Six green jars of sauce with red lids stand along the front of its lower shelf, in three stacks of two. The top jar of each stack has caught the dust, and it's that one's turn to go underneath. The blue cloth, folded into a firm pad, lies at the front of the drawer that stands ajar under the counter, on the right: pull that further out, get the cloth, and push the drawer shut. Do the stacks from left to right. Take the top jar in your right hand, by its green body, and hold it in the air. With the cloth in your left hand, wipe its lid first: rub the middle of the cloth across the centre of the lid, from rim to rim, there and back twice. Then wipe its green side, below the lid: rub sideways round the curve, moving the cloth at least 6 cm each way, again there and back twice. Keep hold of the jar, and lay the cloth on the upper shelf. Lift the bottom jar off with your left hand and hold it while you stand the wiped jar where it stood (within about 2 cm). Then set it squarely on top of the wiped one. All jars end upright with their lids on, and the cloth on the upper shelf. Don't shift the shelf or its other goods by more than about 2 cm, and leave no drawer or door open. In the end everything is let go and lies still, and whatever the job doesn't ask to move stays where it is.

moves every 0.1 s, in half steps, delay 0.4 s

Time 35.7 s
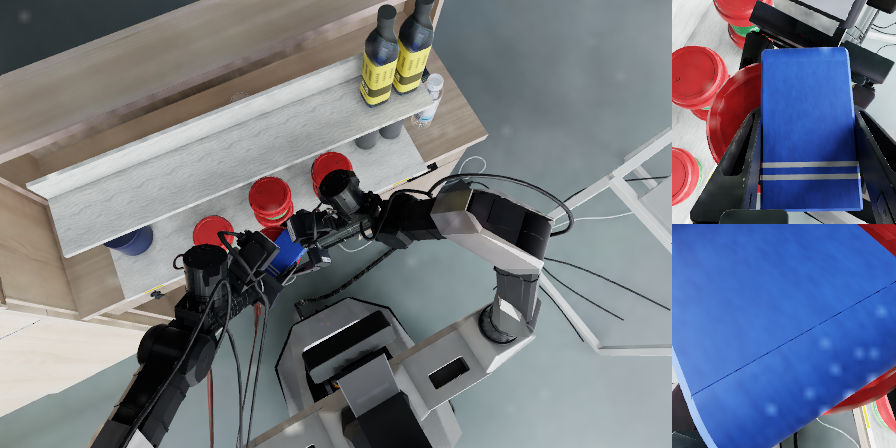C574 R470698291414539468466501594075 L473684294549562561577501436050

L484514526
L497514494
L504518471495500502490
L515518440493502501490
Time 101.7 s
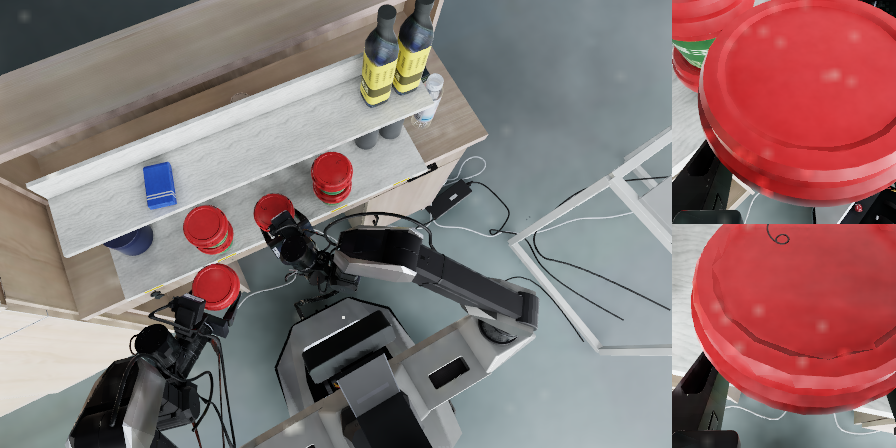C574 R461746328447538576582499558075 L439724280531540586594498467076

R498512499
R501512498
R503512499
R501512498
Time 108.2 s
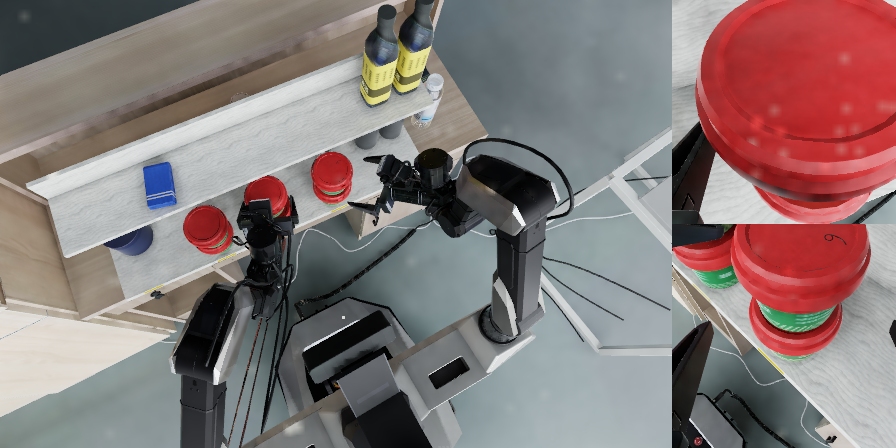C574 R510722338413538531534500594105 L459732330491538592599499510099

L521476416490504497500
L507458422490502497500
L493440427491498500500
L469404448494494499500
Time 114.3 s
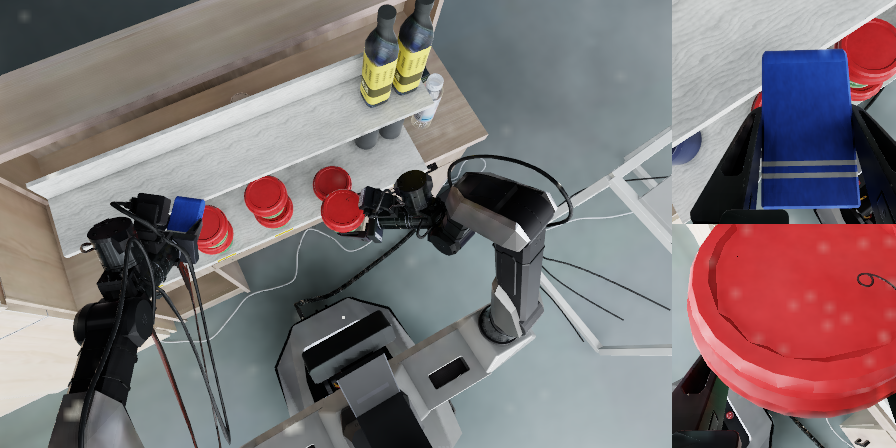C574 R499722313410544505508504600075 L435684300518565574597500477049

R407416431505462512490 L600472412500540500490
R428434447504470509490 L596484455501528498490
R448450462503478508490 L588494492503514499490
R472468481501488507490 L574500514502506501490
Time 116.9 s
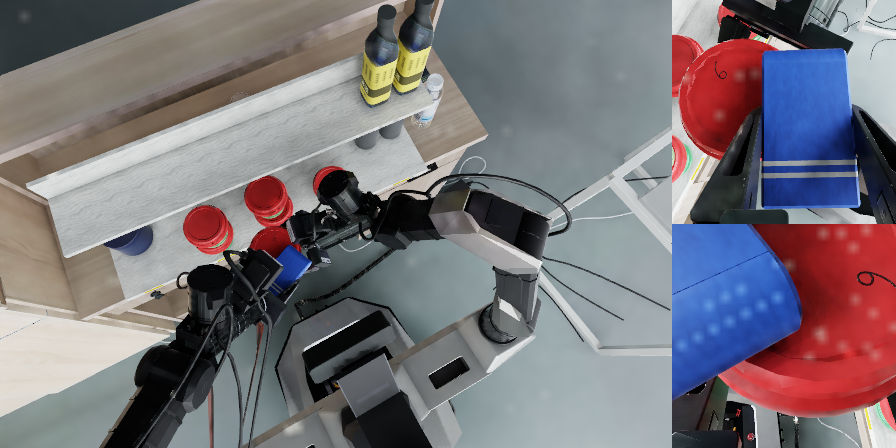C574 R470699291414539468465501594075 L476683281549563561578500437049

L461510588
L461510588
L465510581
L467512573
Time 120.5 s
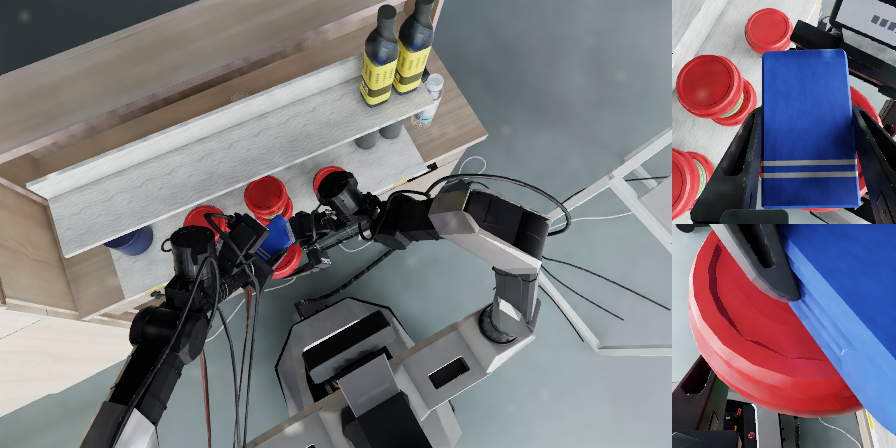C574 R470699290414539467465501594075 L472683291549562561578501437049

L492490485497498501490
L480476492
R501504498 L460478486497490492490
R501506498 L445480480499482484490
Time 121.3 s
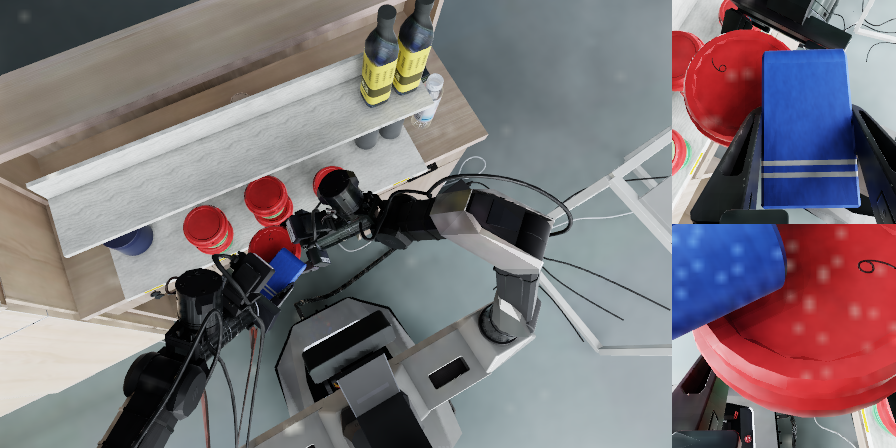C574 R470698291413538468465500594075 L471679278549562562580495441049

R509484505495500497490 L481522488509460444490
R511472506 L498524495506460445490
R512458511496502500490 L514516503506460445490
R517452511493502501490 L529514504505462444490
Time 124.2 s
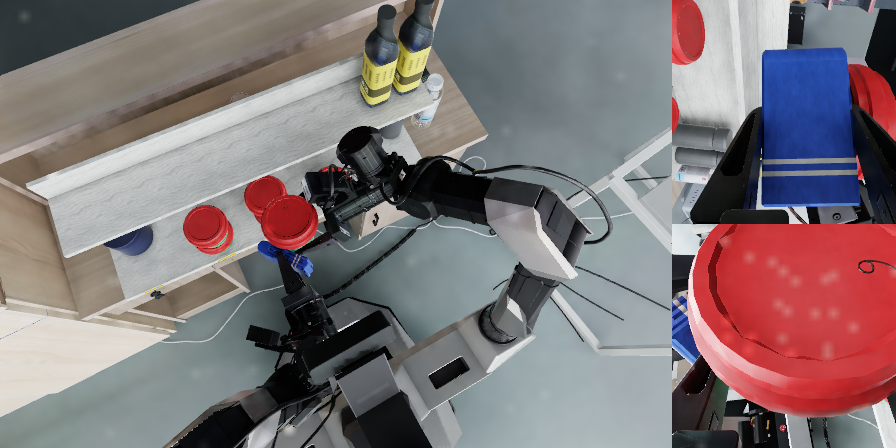C574 R479678297415538465469516594075 L475679286460509591489401505049

R500502496 L469508525501552494490
R500502496 L473508526504554493490
R500502496 L480508530504554493490
L482508531504554493490
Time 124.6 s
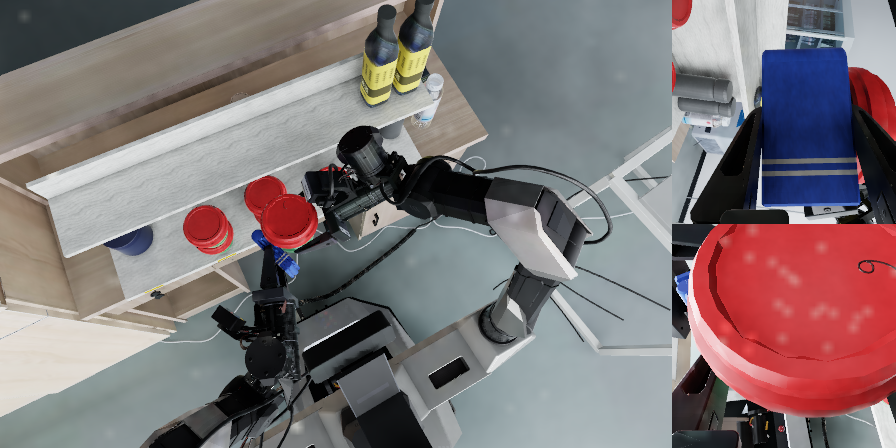C574 R479677297414538465469516594075 L470679289498508600486401507049

L489506535504556493490
L495506536504558493490
L502506535504558493490
R498502504 L506506532504558493490
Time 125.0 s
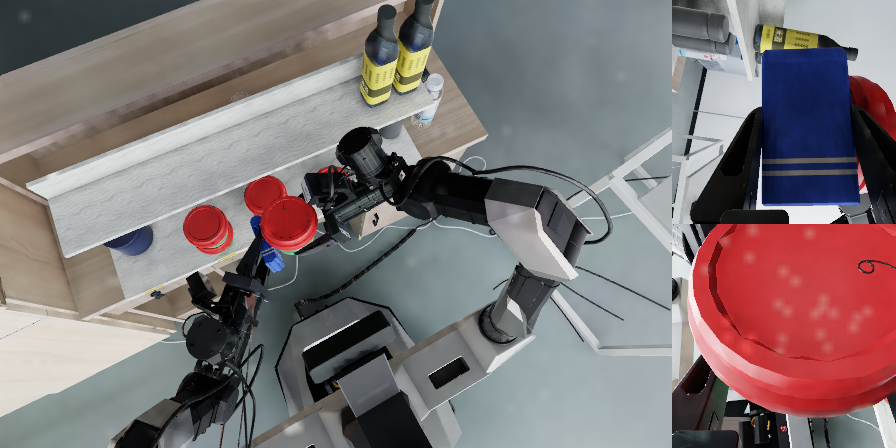C574 R479677296415538464468516593075 L467680294538504593484402511049

R500502504 L513506527504560493490
R500502504 L517504523504562493490
R500502504 L519502512503548495490
R499502506 L520500501503536495490
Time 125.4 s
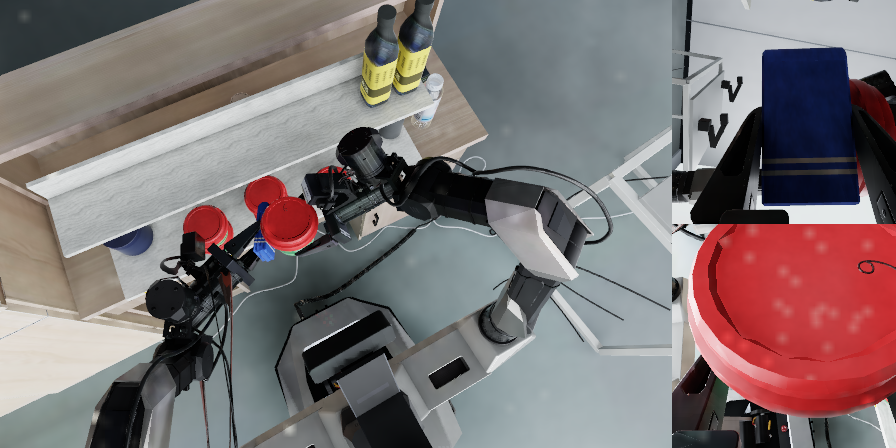C574 R479677296415538464467516593075 L468680300572499569484403515049

R499500506 L515498485499510497490
R499500506 L513498475501490503490
R499498506 L512494464499468506490
R500498504 L512492456498456508490
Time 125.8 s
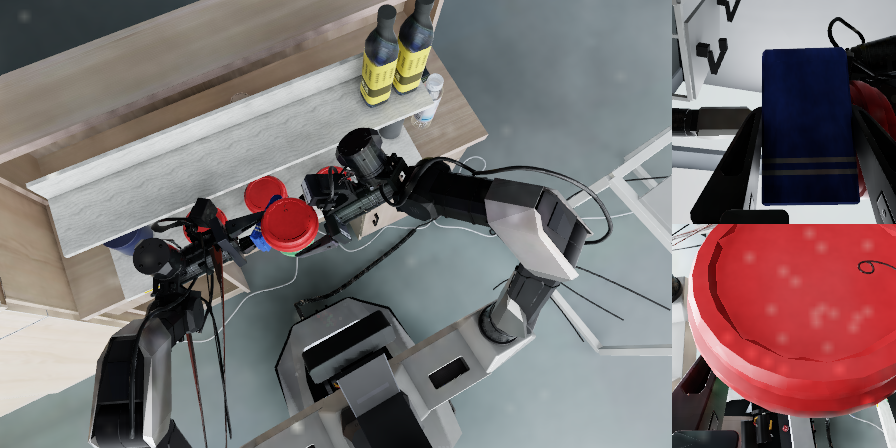C574 R479677295415538463467517593075 L470681303590495543485403521049

R500496504 L518492453497452510490
R500498504 L522490453499454511490
L530490455500456509490
L536490458501458507490
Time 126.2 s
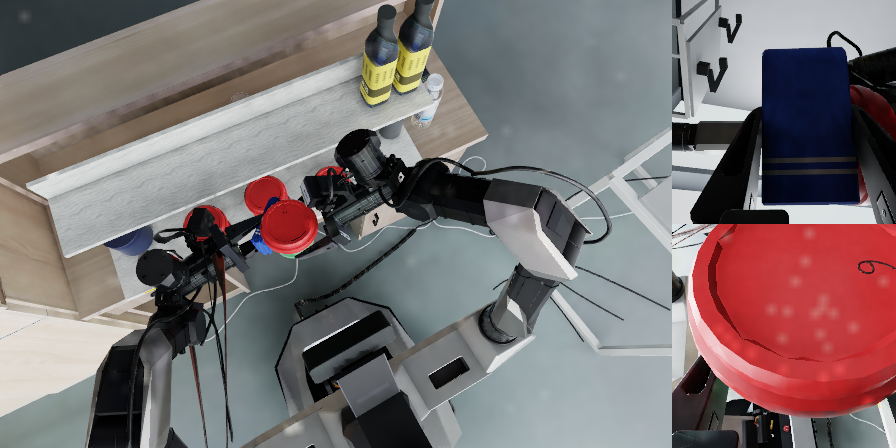C574 R479678294416538462466517593075 L468682300577499564483403519049

L541490460502460510490
L546490463500460509490
L549490467500458509490
R498500495 L549492471500456509490
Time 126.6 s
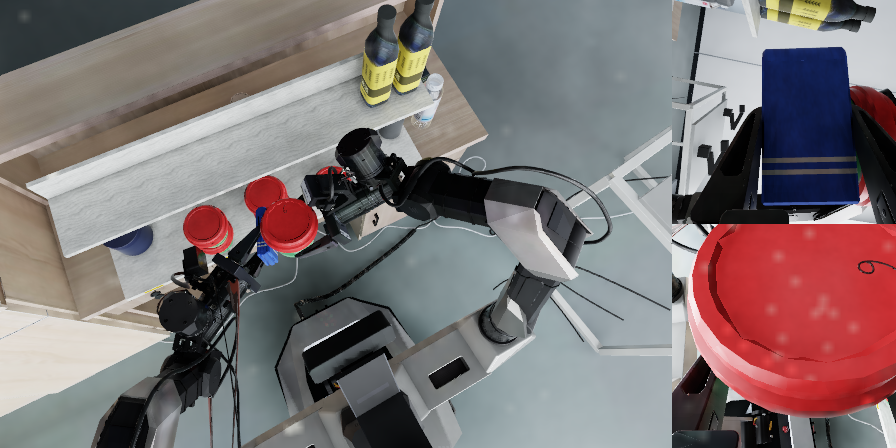C574 R479677295415538463467516593075 L467681295543506590483403514049

R498500495 L551492477501456507490
R499502493 L547496484498454508490
R501502494 L542500488495452509490
R501502494 L541502490497450510490
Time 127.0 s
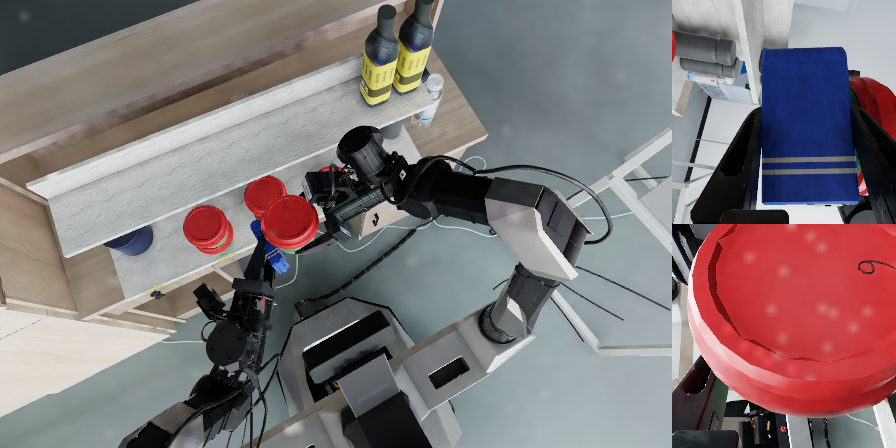C574 R479677297415538464468516593075 L470680290504508600486401509049

R501502494 L529502492498462508490
R503500495 L516506495497472505490
R502498496 L497502501499498502490
L485502503501516498490
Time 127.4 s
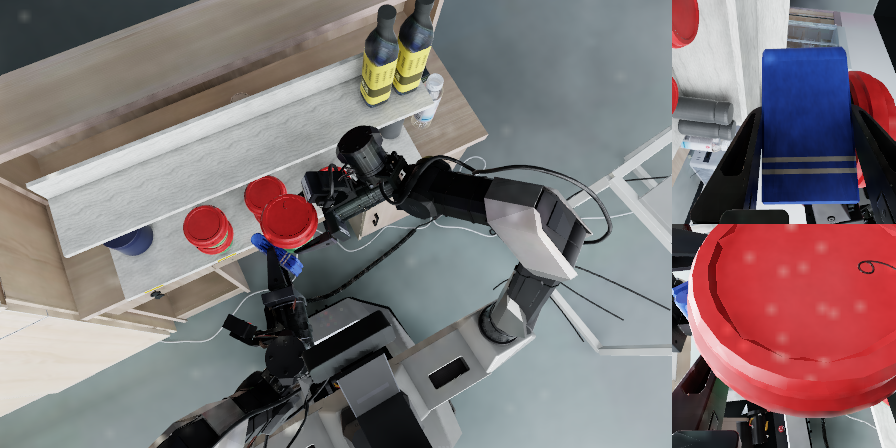C574 R478677297414538465468515594075 L473678287464509593489401505049

L475504509501540498490
R501496498 L466506514500552496490
R500498496 L461506518501554494490
R500498491 L462506521501552494490
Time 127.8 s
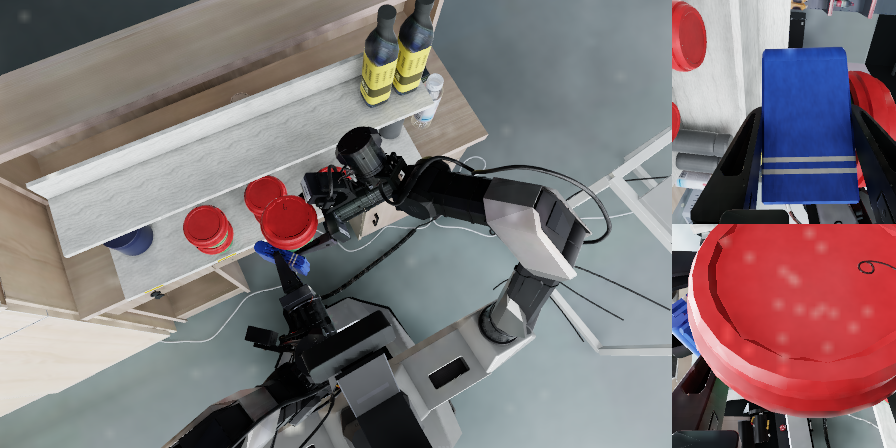C574 R479678296415539465468516593075 L474679286459509591489401505050

R501498494 L469506525501552494490
R500500496 L474508529503554495490
L479508532504554493490
L483510532502556492490
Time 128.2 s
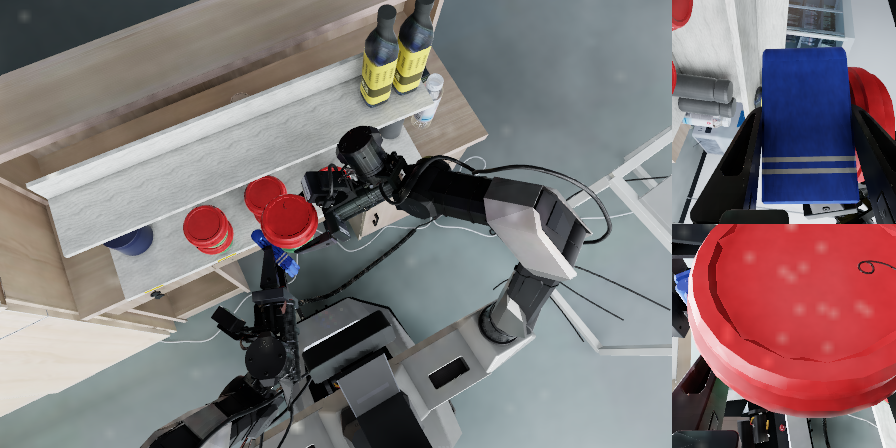C574 R479678297415538465469516594075 L470679289497507600486401507050

L491508534502556492490
L496506534504556493490
L503506533504558493490
R498502504 L507506533504560493490
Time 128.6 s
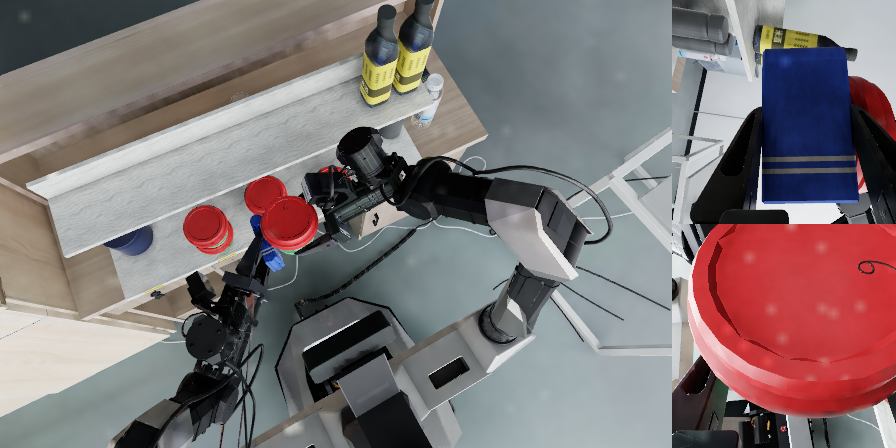C574 R479677296415538464468516593075 L467679294538504593484402511050

R498502504 L515506528505562491490
R499502506 L519506524505562491490
R499502506 L520504510503548495490
R499500506 L521502499502536496490
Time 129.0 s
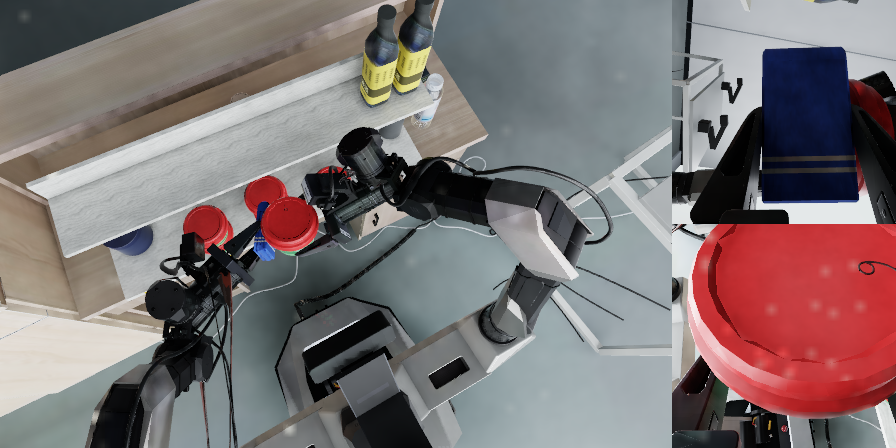C574 R479677295415538463467517593075 L468680300572499570484403516050

R499500506 L516498483500510500490
R499498506 L514496473501490503490
R499498506 L513492462497470505490
R499498506 L514492456498458508490
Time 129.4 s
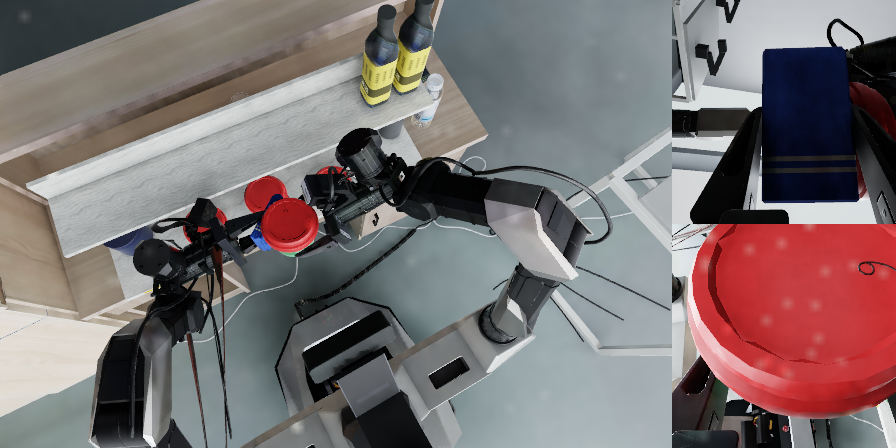C574 R479678295415538463467517593075 L470682303590495544485403521050

R500498504 L520492454500454509490
R502498505 L524490454500456509490
R500498504 L533490454500458509490
R500500504 L539488455500458509490
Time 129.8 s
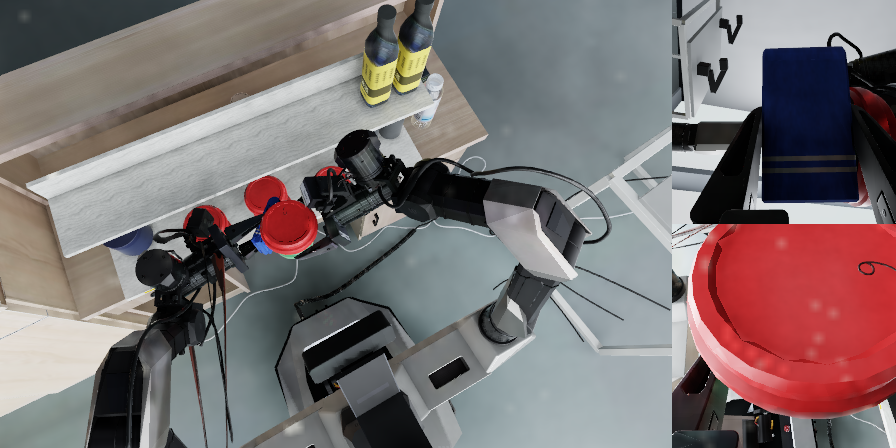C574 R479678294416538462466517592075 L468682300577500564483403519050

L544490460501458507490
L549490462501460507490
L552492466500460509490
R498500495 L550492470498458508490
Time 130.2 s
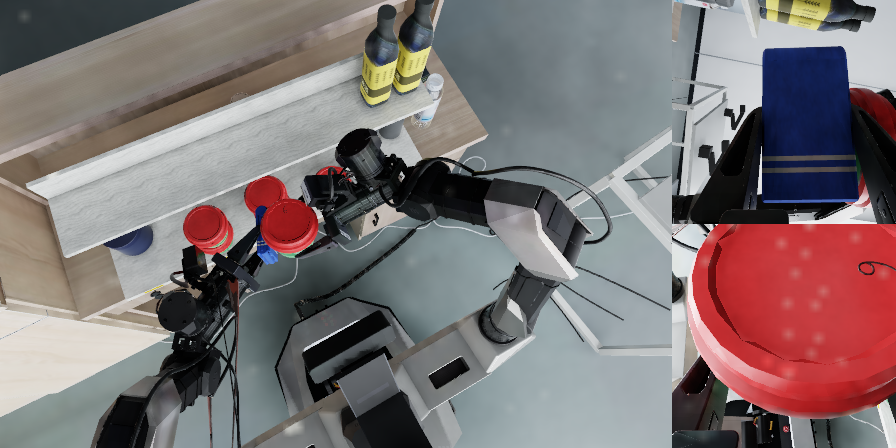C574 R479677295415538463466517593075 L467681296543506590483402514050

R499500493 L553492476498458508490
R501502494 L550496483498454508490
R502502492 L544500489498452508490
R501502494 L543502491498452508490
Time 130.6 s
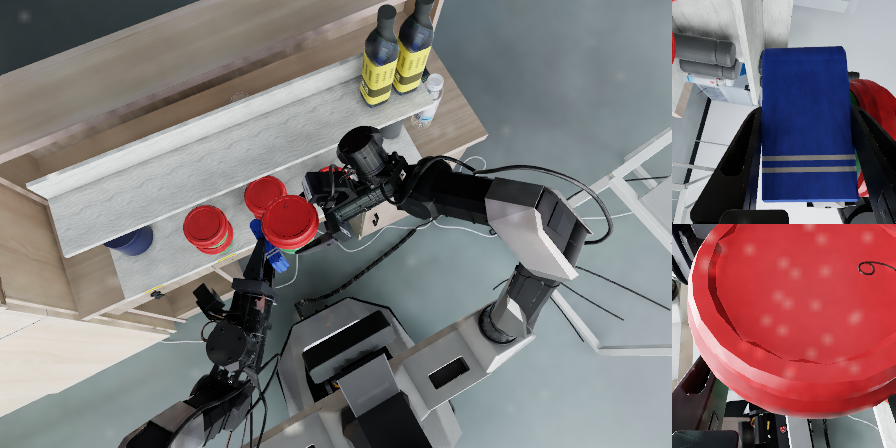C574 R479677297414538465468516593075 L469680290504508600485401509050

R501502494 L533502493498462508490
R503502495 L524504497497474505490
R502500496 L510502489498488504490
R502498496 L500498482
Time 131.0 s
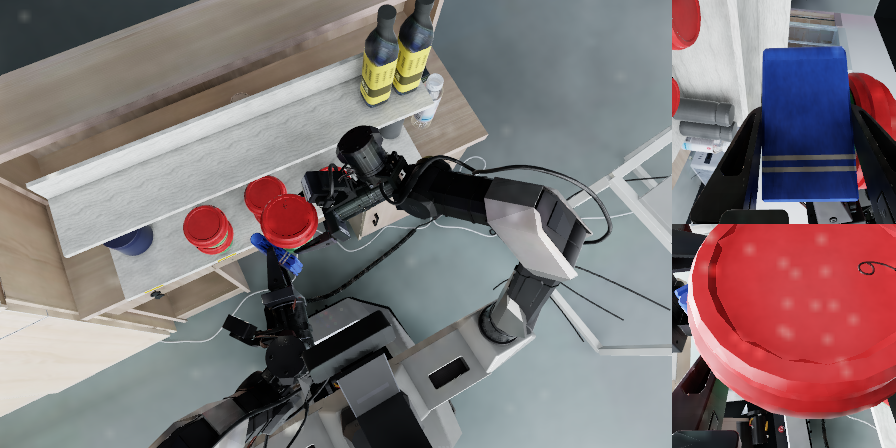C574 R478677297414538465468515594075 L473679287463509593488401505050

L494498477
L487498477500506500490
R502498505 L490496486
R502498505 L493498492
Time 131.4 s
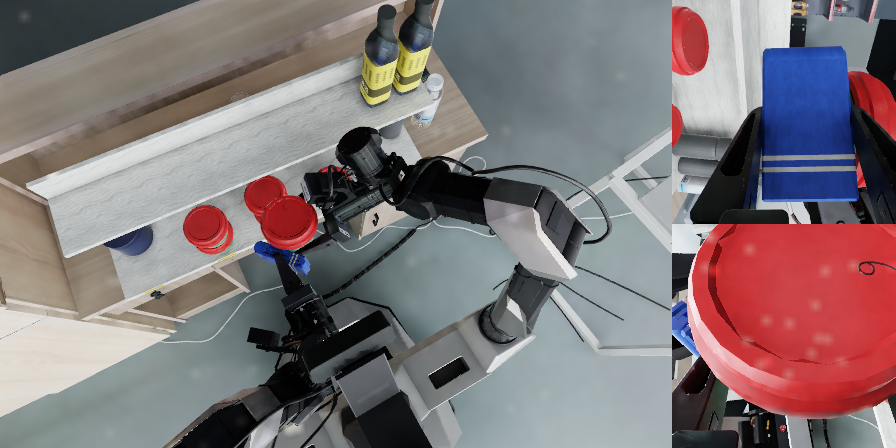C574 R478678296415538464468516593075 L475679284452509587490401505050

R501498503
R501498503
hold
hold
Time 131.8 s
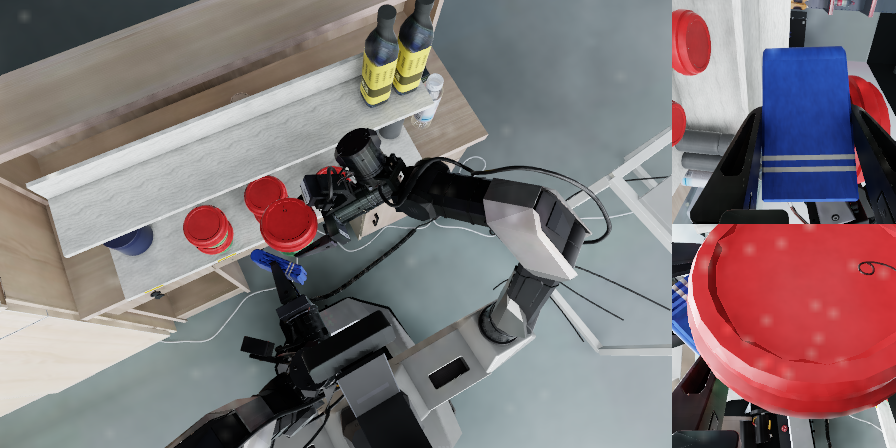C574 R478678295415538463467516593075 L473679282454509588490401505050

hold
L483496493494506508490
L465492484487510516490
L430484484479516527490
L407482492471522539490
R516512508500502500490 L389484510463526549490
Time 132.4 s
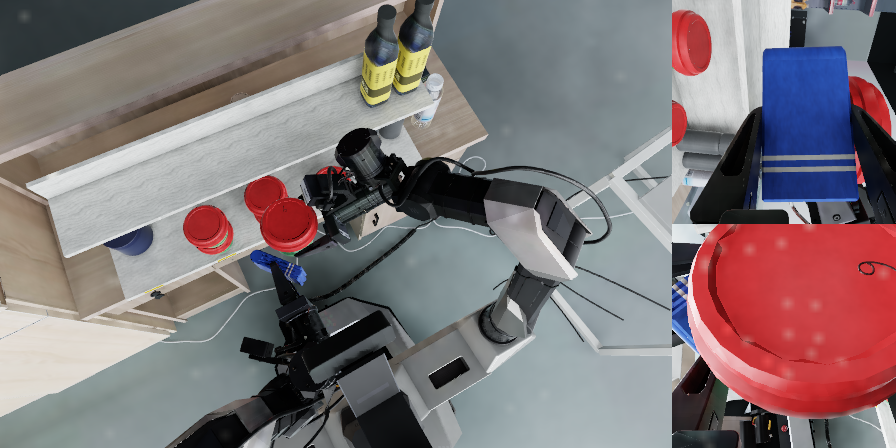C574 R478677295415538463467516593075 L473679281456510589493401507050

R532522517500506500490 L388486525462528550490
R563542535503512499490 L386492542462524552490
R585554544506514501490 L385494551463524553490
R606566556507520499490 L385504569464524551490
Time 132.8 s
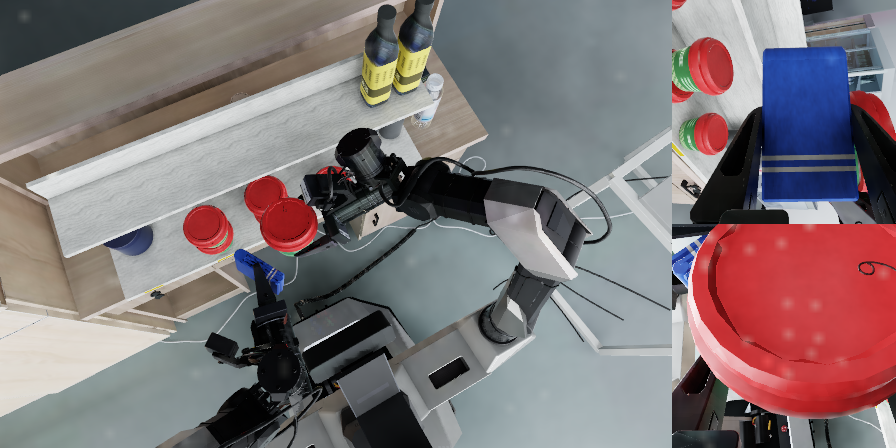C574 R479678295415538463467516593075 L461678280471518594522406525050

R614572562507522499490 L385516582462524552490
R618574564504522500490 L392532599460522551490
R618576564504524500490 L398540609462522548490
R620578565505524498490 L404544615464524547490
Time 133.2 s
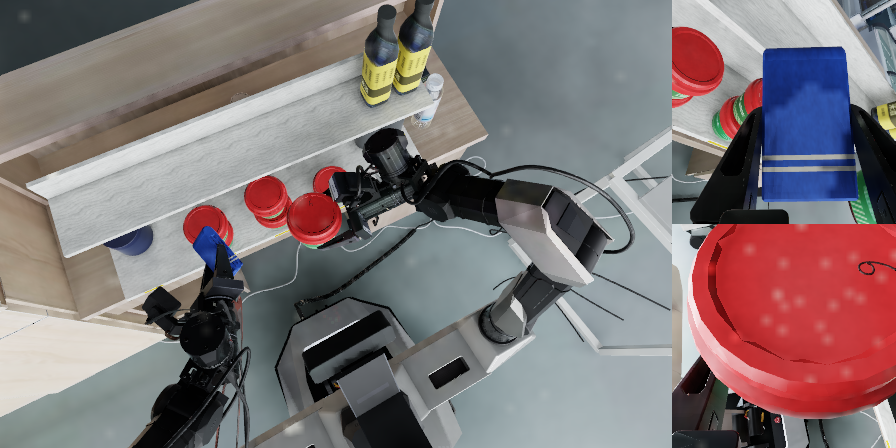C574 R493687303412538471474513596075 L442677290484535592563432537050

R620580565504524497490 L404544615464524547490
R620584565499526497490 L415544602467522541490
R621588563496526498490 L424542589473518535490
R613584559495524497490 L453542555485510519490
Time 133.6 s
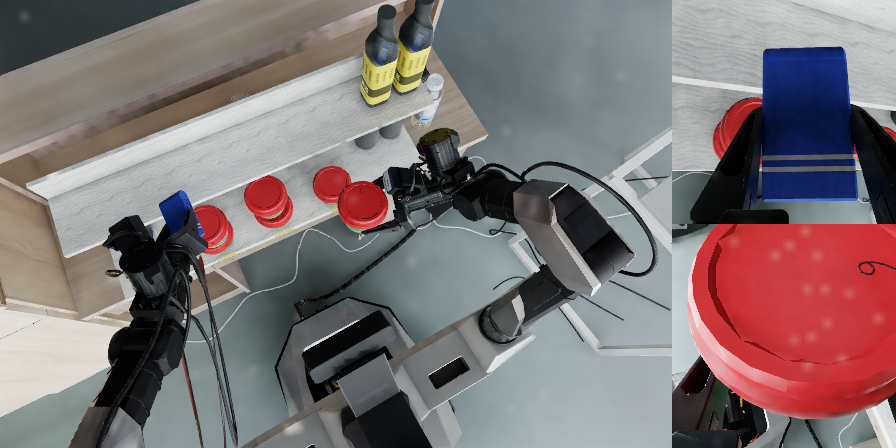C574 R515700314409538484485505599075 L425684310485553584589470534050

R606580556494524499490 L475540526495502506490
R582562543493520501490 L491538504
R559548529490516502490 L493530501
R530526511490508502490 L494520499
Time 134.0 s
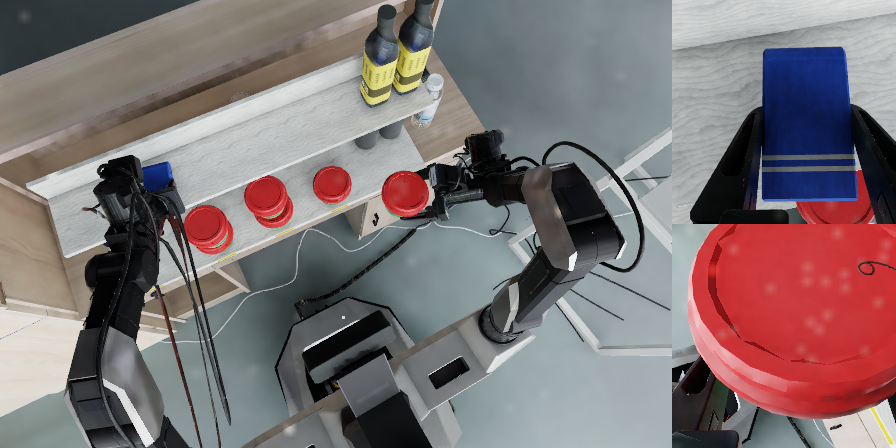C574 R536714326408539499498499600075 L412693326482564575597499524050

R512514499492504503490 L495510497
R503506495495500502490 L493504496
R501504494 L495504497
R500504496495500502490 L495504497
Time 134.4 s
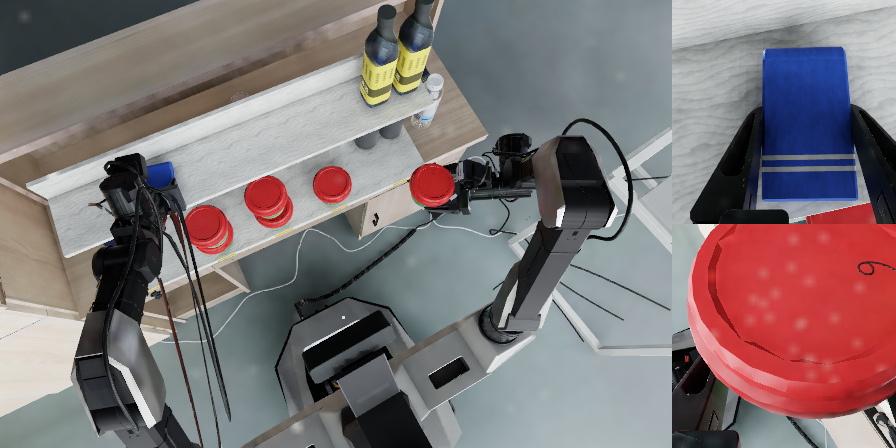C574 R548722333408539507507498600075 L412698327482564575597499524050

R500504496 L493502496
R498502495 L495502497
R500502496 L495502497
hold
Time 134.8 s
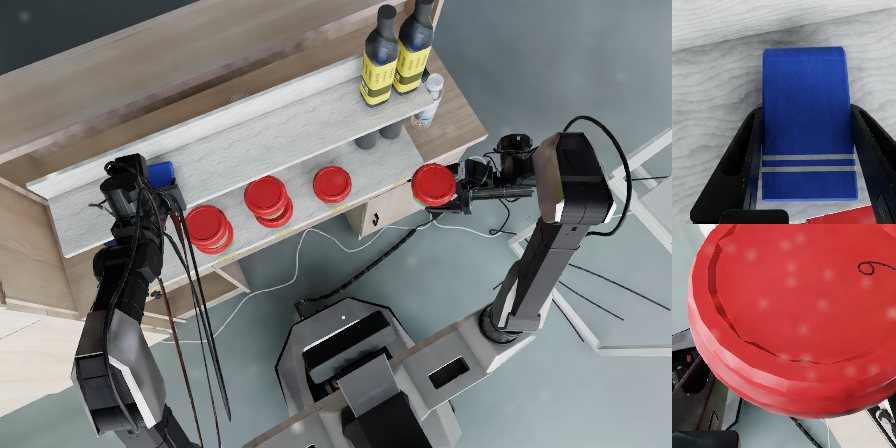C574 R548722333408539507507499600075 L412698327482564575597499524050

hold
hold
hold
hold
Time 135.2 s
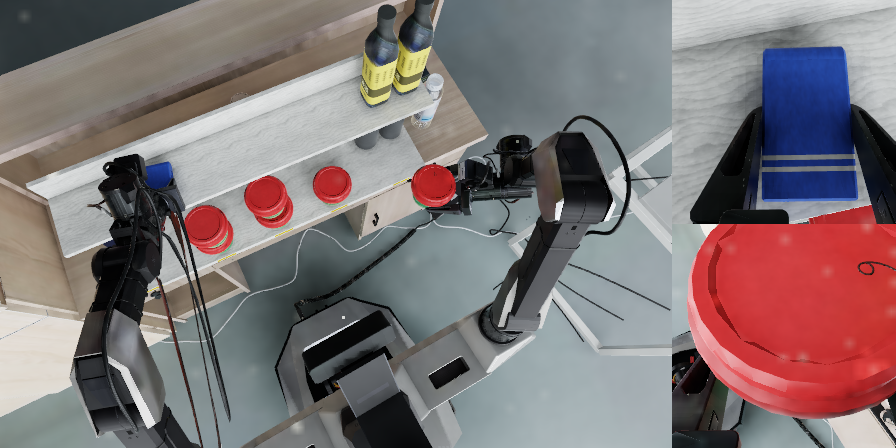C574 R548723332408538506507501600075 L411698327482564575597499524050

L501500498500500500540
L501500498500500500540
L502500501500500500540
L501498503502500501529
L501498503502500501515
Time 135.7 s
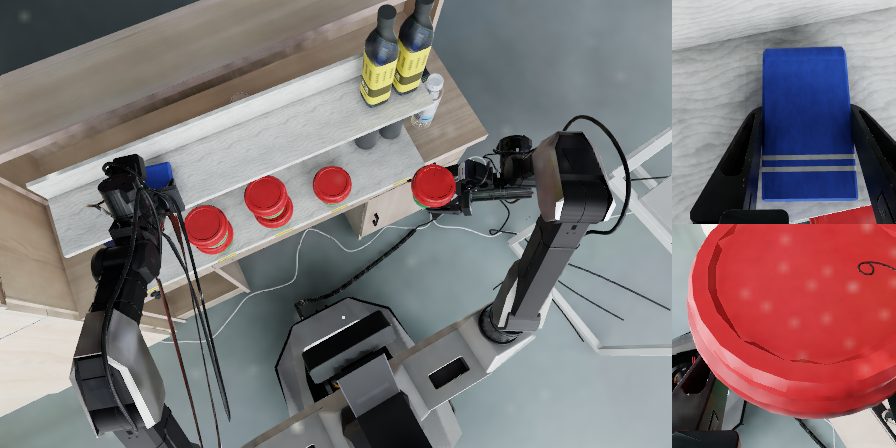C574 R548723332408538506507501600075 L411699327482564574597499524058

L502498501502500501506
L502498501
hold
hold
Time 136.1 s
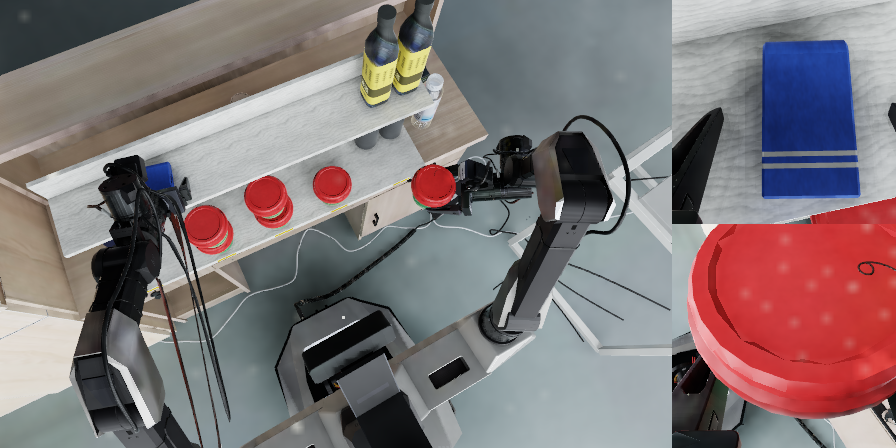C574 R548723332408538506507501600075 L411699327482565574597500524104

L504484488
L506468476
L528452460
L549446449504502500500
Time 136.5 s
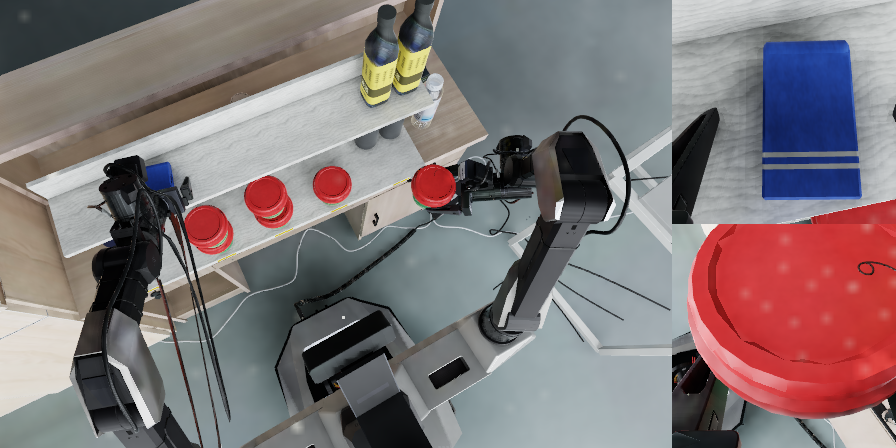C574 R548723332408538506507501600075 L411700327481565574597500525105

L597472444509506500500
L626496444511506501500
L646516441509510500500
L646520441509510500500
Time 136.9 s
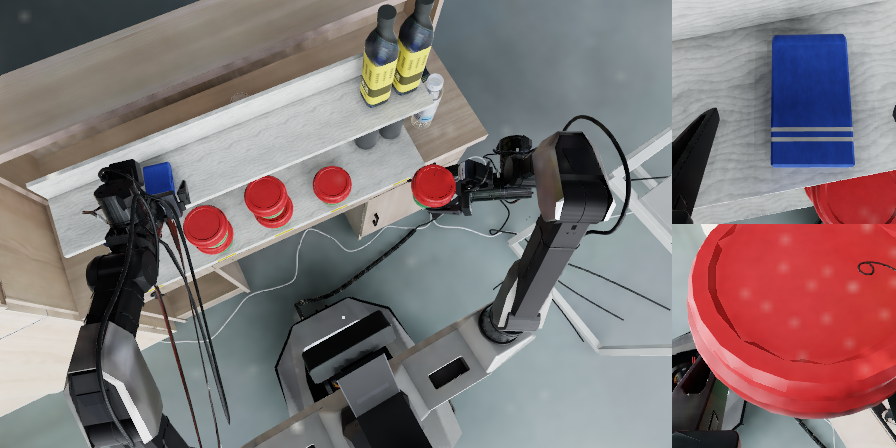C574 R548723332408538506507501600075 L414693320480564574597500525105

L644522444511510501500
L646520450511510501500
L645536469511512501500
L643552489511512501500
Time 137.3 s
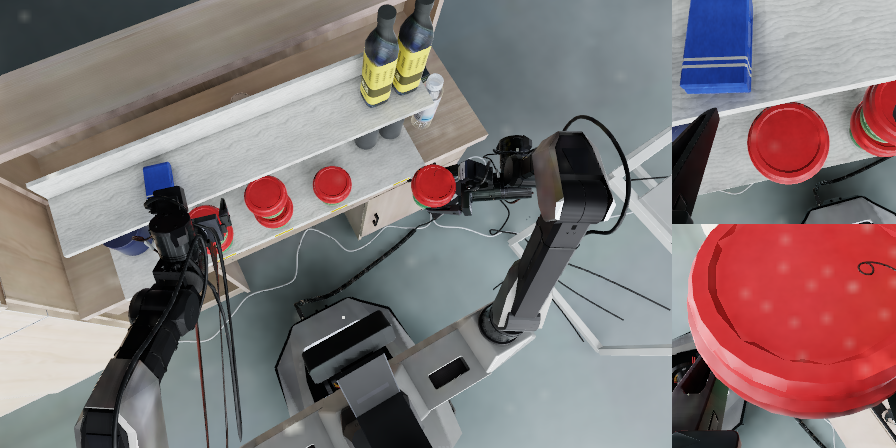C574 R548723332408538506507501600075 L438693310481558580597500523105

L632578519510510503500
L623596537507510504500
L611600551508508502500
L606596556510508503500
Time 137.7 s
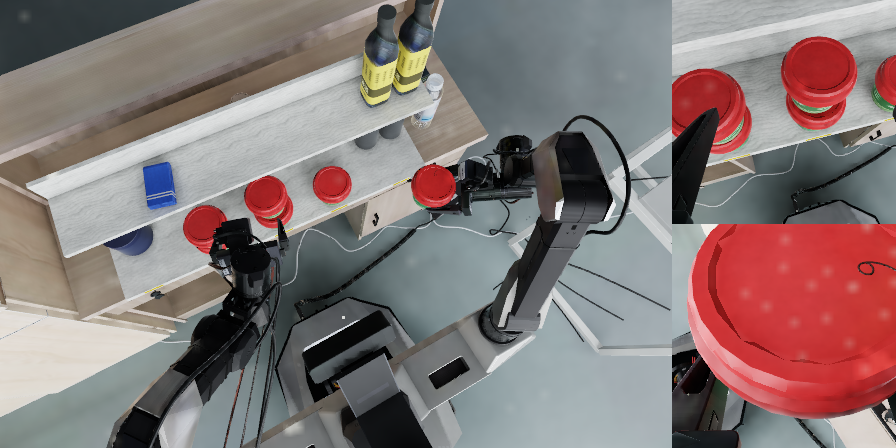C574 R548723332408538506507501600075 L464696304484548586598498519105

L602596560510508503500
L597602560511506501500
L562608559506504501500
L534614556
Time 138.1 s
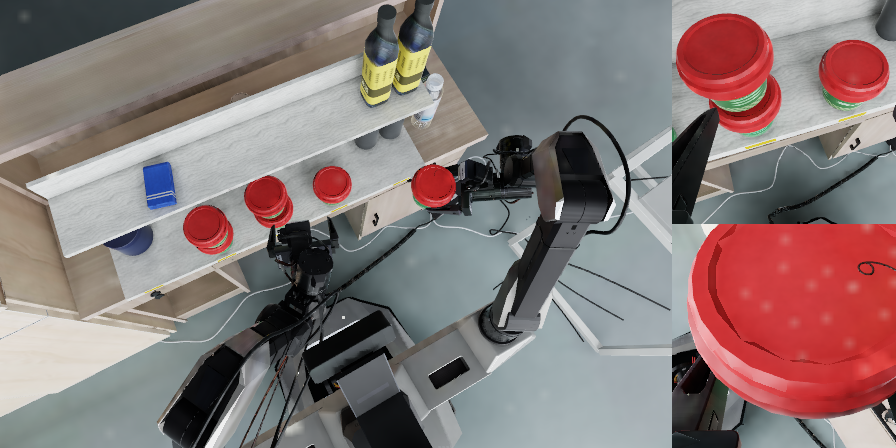C574 R548723332408538506507501600075 L485714313488542590599499514105

L509590543
L495562536
L494530520
L500504509
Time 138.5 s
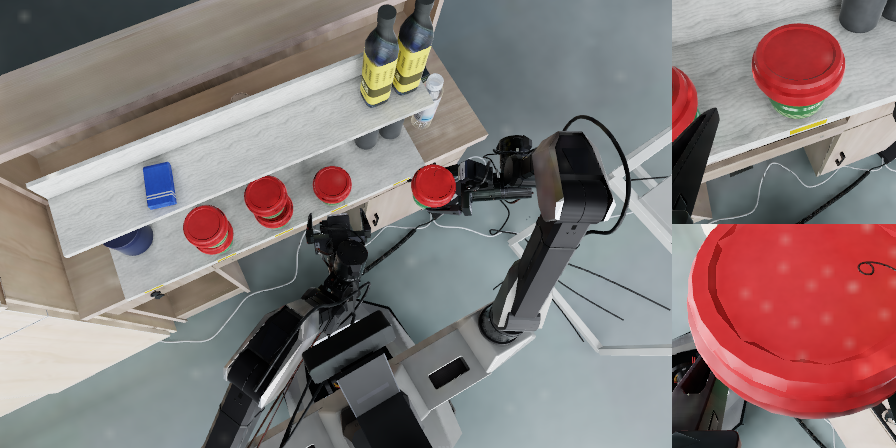C574 R548723332408538506507501600075 L500733324492538592600500509105

L501496503
hold
hold
hold
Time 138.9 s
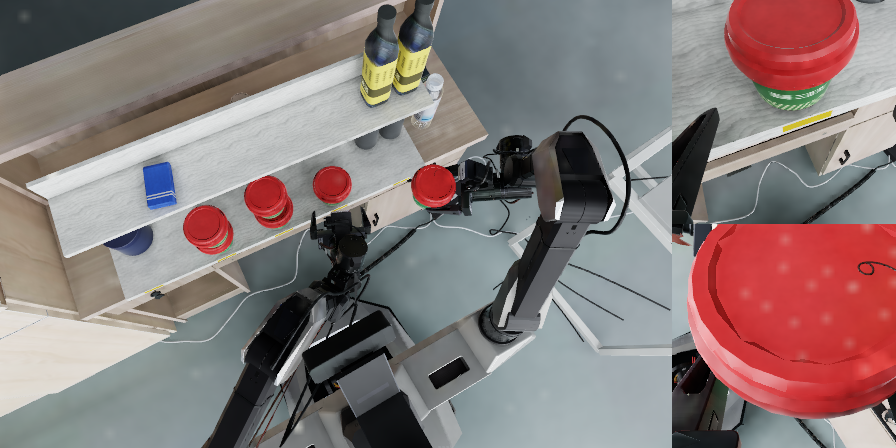C574 R548723332408538506507501600075 L499743328491539592600501510105

L495508518
L489520535
L481530549
L477544553
L485536551
L489524546
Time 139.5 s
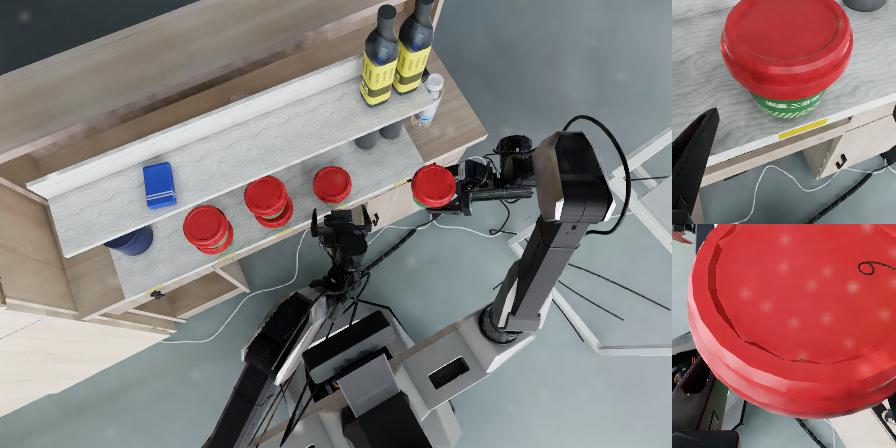C574 R548723332408538506507501600075 L499741331492537593600499509105

L495516540
L494516537
L495514522
L494510508
